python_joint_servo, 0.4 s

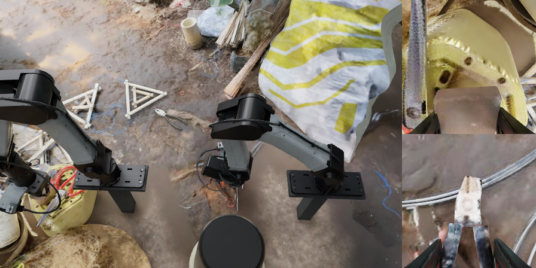R joints 79 148 44 30 35 62, 149 -34 58, 60 12 -79, 21 -98 2, 43. L joints 97 98 37 -28 -1 -70, -32 538 207, -2 1 -100, 23 97 1, 47. Camera -398 11 1135, 53 4 -84, 5 -100 -2
right.servo_j([1.386, 2.583, 0.761, 0.524, 0.605, 1.082])
right.gripper.move(0.043)
left.servo_j([1.694, 1.707, 0.640, -0.488, -0.021, -1.217])
left.gripper.move(0.047)

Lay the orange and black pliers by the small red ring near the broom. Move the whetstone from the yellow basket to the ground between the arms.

right.servo_j([1.203, 2.394, 0.795, 0.497, 0.515, 0.757])
right.gripper.move(0.000)
left.servo_j([1.498, 1.551, 0.694, -0.638, -0.013, -1.174])
left.gripper.move(0.003)
